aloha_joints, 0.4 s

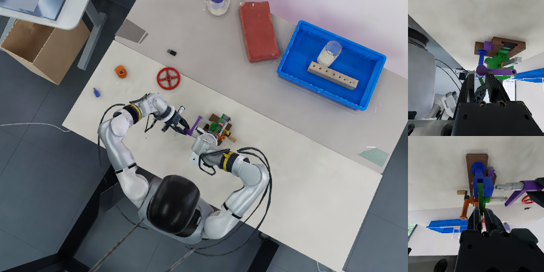R joints -117 -38 100 -21 -3 15 68, 274 -7 148, 41 -4 -91, 15 99 2, 7. L joints -105 66 -132 8 103 17 59, 261 95 117, -16 -72 -68, 99 -9 -14, 18. Camera 49 -72 1468, 16 7 -98, 40 -91 0
[-1.828, 1.155, -2.297, 0.134, 1.793, 0.293, 1.030, 0.22, -2.034, -0.657, 1.752, -0.375, -0.052, 0.260, 1.183, 0.08]

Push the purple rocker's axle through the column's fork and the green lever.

[-1.796, 1.098, -2.278, 0.197, 1.787, 0.318, 1.044, 0.00, -2.034, -0.657, 1.752, -0.375, -0.052, 0.260, 1.183, 0.00]
